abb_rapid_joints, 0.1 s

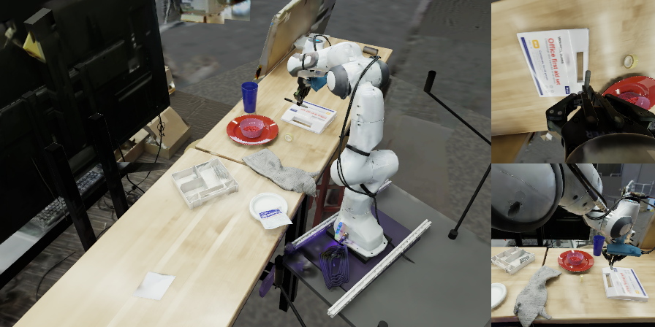R joints -23 15 -3 -108 8 128 -43, 586 -269 124, 13 4 -99, -20 98 1, 11. Camera -609 1066 1231, 59 -49 -65, -64 -77 0
MoveAbsJ [-23.1,14.8,-3.4,-107.6,8.1,128.2,-43.1], vmax, fine, tool0;
g_MoveTo 10.5;

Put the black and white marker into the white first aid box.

MoveAbsJ [-20.6,7.6,-2.3,-117.3,7.6,132.3,-37.1], vmax, fine, tool0;
g_MoveTo 0.0;
